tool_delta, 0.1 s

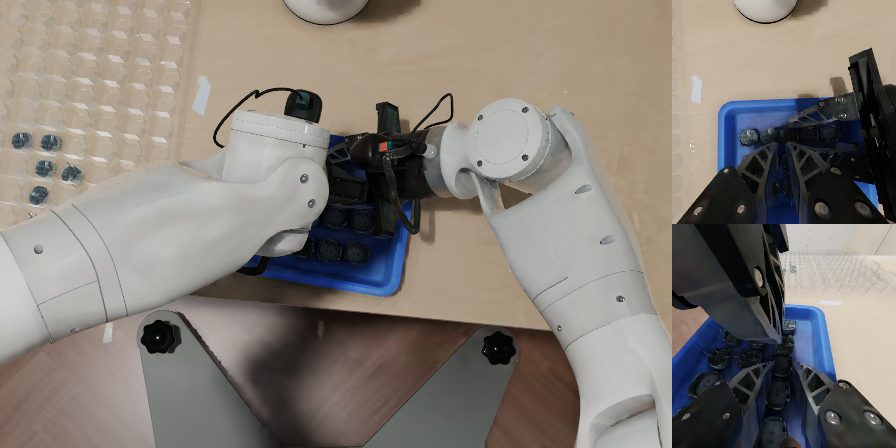R 2 852 207, -77 64 3, 4 0 100, 26. L -21 812 199, 8 97 25, 98 -2 -21, 8. Camera 869, 2 98 18, 100 -2 0

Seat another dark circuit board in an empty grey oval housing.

R500500500500500500496 L498506504500500500497
